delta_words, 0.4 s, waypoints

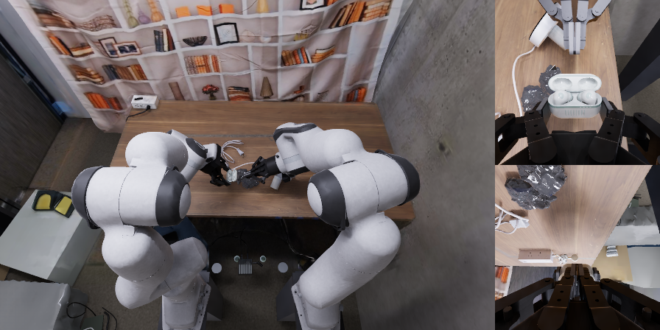R 5 957 575, -82 58 1, -1 0 -100, 1. L -84 973 575, 61 79 -1, 0 -1 -100, 57. Camera 1128, 0 84 55, 100 0 0

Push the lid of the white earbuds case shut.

R left 24 down 14 away 2 tipaway 0 close 1 L right 1 up 3 away 2 tipright 1 close 40
